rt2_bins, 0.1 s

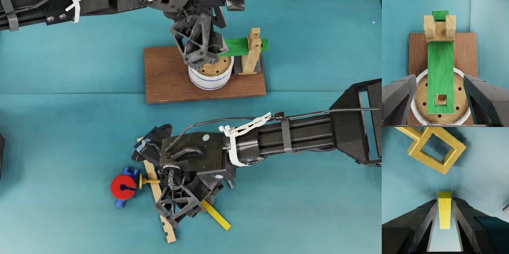R -79 -24 15, -25 -25 -94, 71 -71 0, 11. L 199 -52 163, 4 -60 -80, -100 -8 1, 44. Camera -157 4 837, 27 0 -96, 0 -100 0

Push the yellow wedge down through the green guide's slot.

0 128 128 134 128 128 128 255 128 128 128 128 128 128 80
